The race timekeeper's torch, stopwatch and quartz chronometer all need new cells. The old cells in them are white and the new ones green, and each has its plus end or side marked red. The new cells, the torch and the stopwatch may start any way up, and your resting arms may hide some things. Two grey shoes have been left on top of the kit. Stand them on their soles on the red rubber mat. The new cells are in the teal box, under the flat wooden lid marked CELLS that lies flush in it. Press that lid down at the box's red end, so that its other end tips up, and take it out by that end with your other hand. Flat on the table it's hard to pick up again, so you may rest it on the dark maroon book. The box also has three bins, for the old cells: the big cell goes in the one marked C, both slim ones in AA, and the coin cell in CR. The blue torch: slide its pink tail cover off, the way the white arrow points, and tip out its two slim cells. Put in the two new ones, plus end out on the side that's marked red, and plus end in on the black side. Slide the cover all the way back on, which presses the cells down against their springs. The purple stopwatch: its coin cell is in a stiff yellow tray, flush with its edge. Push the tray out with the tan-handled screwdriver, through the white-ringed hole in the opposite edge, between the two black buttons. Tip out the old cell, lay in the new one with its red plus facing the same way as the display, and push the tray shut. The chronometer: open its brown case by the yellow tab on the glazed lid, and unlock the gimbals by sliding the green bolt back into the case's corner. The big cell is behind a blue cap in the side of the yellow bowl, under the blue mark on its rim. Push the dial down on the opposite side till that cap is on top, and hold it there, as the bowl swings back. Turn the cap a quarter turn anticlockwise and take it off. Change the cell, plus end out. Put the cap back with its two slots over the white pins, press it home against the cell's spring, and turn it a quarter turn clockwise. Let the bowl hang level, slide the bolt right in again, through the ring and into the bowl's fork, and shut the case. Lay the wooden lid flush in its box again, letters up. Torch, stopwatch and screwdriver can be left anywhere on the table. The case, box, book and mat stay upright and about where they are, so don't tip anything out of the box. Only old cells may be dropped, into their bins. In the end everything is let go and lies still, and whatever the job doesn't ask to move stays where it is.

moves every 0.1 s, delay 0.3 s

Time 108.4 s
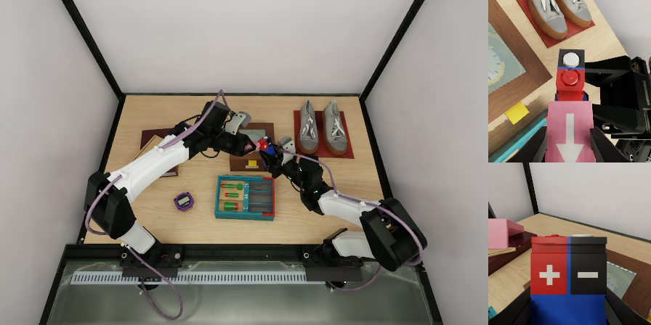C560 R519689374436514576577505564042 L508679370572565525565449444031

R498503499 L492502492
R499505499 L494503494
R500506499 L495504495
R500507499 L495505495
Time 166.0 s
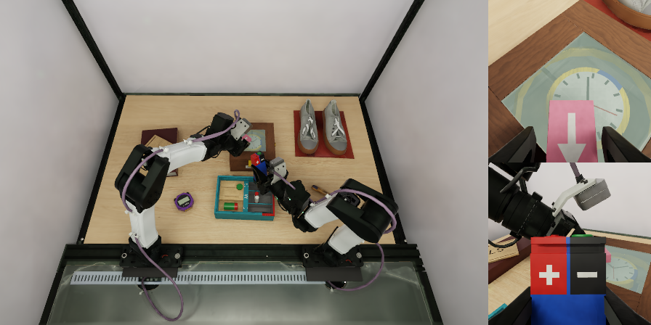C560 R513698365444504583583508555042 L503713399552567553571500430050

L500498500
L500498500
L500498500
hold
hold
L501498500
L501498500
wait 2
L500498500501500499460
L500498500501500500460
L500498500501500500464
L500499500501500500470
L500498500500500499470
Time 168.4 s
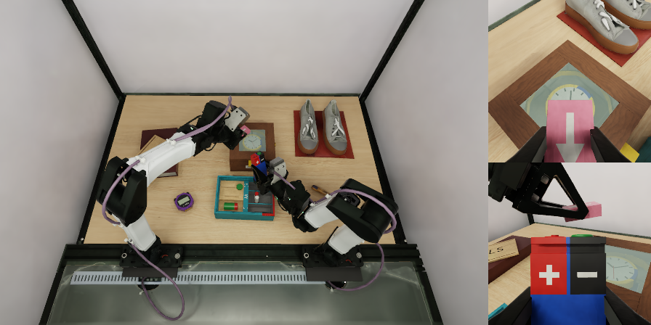C560 R513698365444504583583508555042 L500688390558564550569493428031

L496503447479505496490
L495510452480505496490
L495519456481504497490
L495523461482504498490
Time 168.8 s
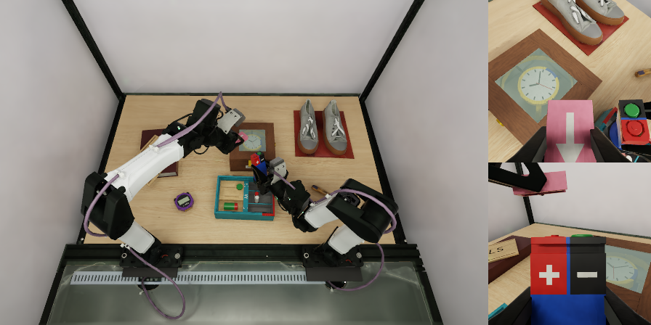C560 R513698365444504583583508555042 L498680375564567537565478427031

L497522467484503499490
L499517473487503499490
L502516478488503499490
L505517482489503499490
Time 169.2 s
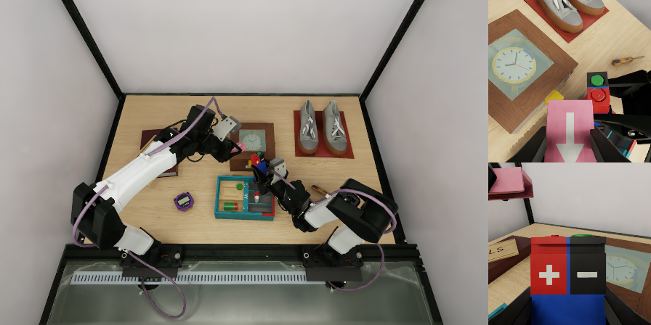C560 R513698365444504583583508555042 L497682367567568530563470428031

L506518484489502500490
L507519485489502500490
L508519486489502500490
L508519488490502499490
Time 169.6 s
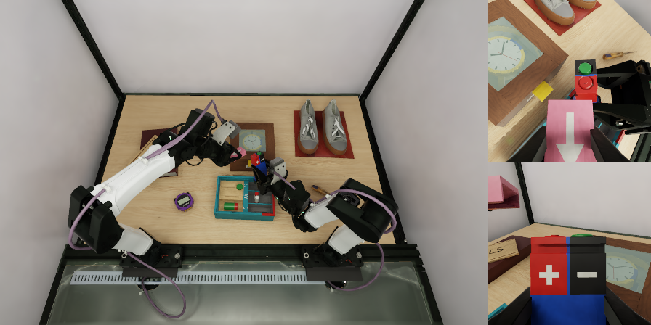C560 R513698365444504583583508555042 L497683364568568526561466428031

L506519490491502500490
L505518492492502500490
L504516494493501500490
L503515494493501500490
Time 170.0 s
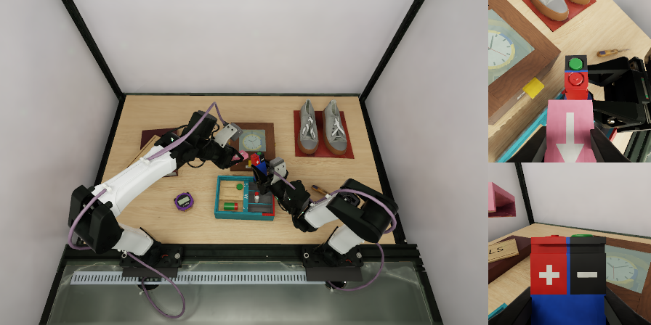C560 R513698365444504583583508555042 L499684362569568523560463429031

L503516494493501501490
L503515494493502501490
L503514495494501501490
L502512496495501501490
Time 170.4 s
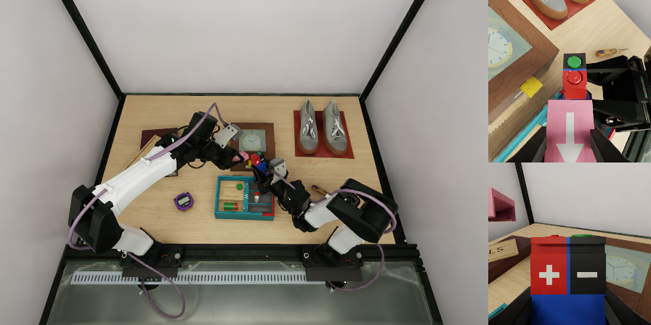C560 R513698365444504583583508555042 L499685362570568522560462430031

L500507497
hold
hold
hold
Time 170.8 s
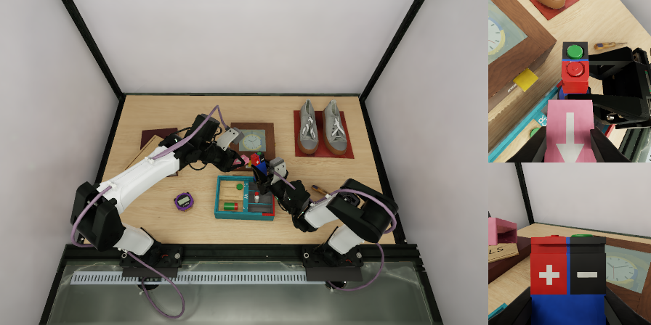C560 R513698365444504583583508555042 L500688360569570518560459431031

hold
L503499502
L505500504
L508500505
L509498506
L511494508
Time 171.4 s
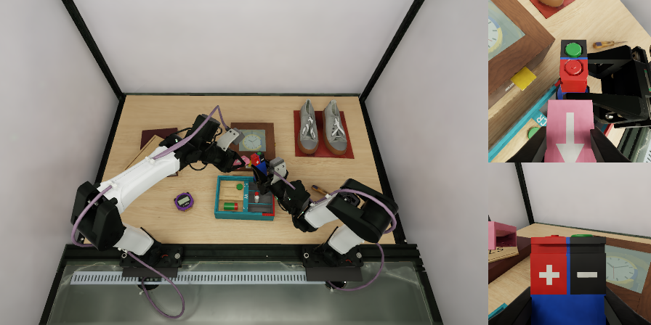C560 R513698365444504583583508555042 L500689360569571517559458431031

L512490510504499498490
L510487511505499498490
L508487510505499498490
L505486510505499498490
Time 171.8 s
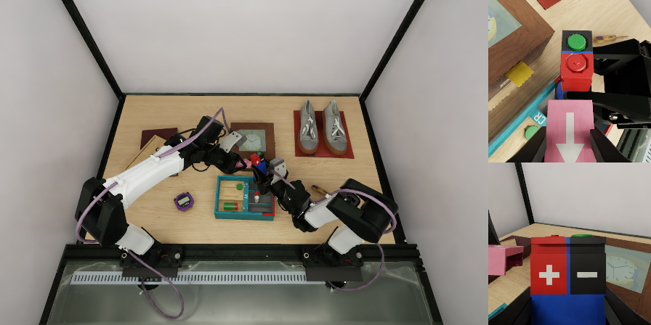C560 R513698365444504583583508555042 L502692360568572514560457432031

L504487510505499498490
L504487509505499498490
L504487509505499498490
L503489508504499499490
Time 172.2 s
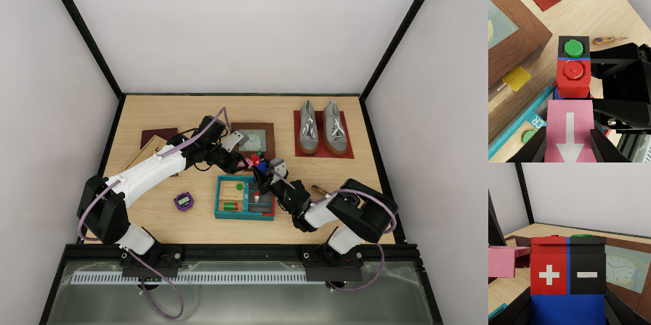C560 R513698365444504583583508555042 L503692360568572514559457432031

L502493506503499500490
L500498503
L499502501
L499502500
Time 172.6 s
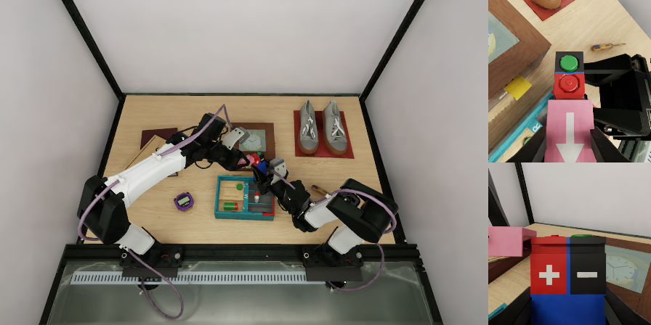C560 R513698365444504583583508555042 L504688362570570517559458431031

L499502499
L500502499
hold
hold
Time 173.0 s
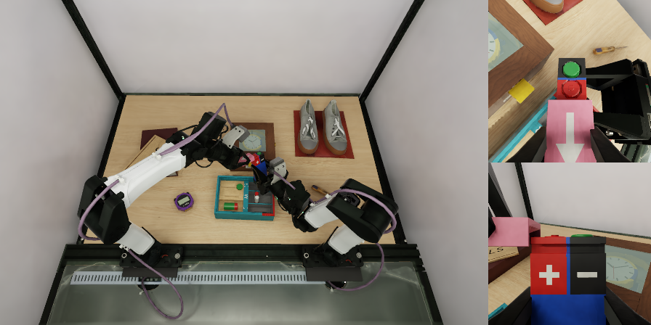C560 R513698365444504583583508555042 L504688363569570518559459431031

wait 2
L501501500
L503502502
L505502503
L507500504
L505498504
R498499499 L504497503
R497499498 L502497502
